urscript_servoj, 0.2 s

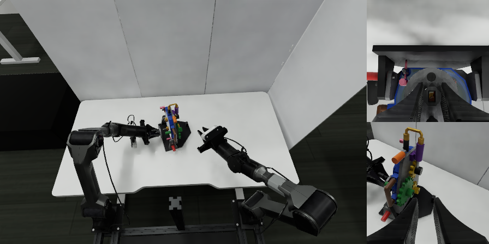R joints 38 65 -27 20 -12 -28, 284 -117 240, 79 51 -33, 58 -81 12, 17. L joints -4 118 -60 -83 53 -43, 384 108 70, 22 -80 -55, 96 27 0, 20. Camera -154 -43 970, 56 1 -83, -2 -100 -2
servoj([0.6620, 1.1286, -0.4733, 0.3473, -0.2176, -0.4825]) # right
rq_move(210) # right
servoj([-0.0688, 2.0591, -1.0507, -1.4553, 0.9191, -0.7497]) # left
rq_move(204) # left

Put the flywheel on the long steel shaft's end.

rq_move(211) # right
servoj([-0.0676, 2.0617, -1.0707, -1.4734, 0.9479, -0.7522]) # left
rq_move(255) # left
